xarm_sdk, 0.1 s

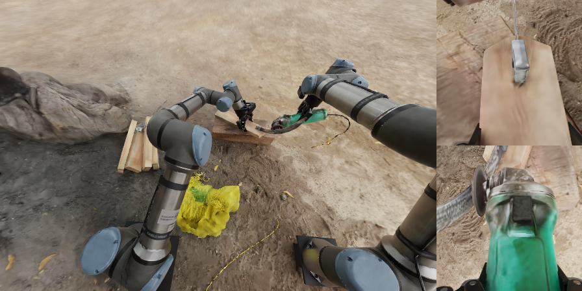R 664 -385 244, -23 26 -94, 95 -17 -28, 63. L 685 -125 130, -28 -48 -83, -85 53 -2, 81. Camera 86 24 900, 50 5 -87, 7 -100 -2
right.set_servo_cartesian([664.5, -385.4, 244.3, -163.6, -11.9, 76.3])
right.set_gripper_position(612)
left.set_servo_cartesian([684.7, -124.9, 130.3, -178.8, -33.7, -122.6])
left.set_gripper_position(788)

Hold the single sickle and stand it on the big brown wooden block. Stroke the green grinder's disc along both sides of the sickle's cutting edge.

right.set_servo_cartesian([651.2, -406.9, 261.1, -163.8, -12.9, 76.0])
right.set_gripper_position(215)
left.set_servo_cartesian([684.8, -124.8, 130.3, -178.9, -33.7, -122.5])
left.set_gripper_position(391)
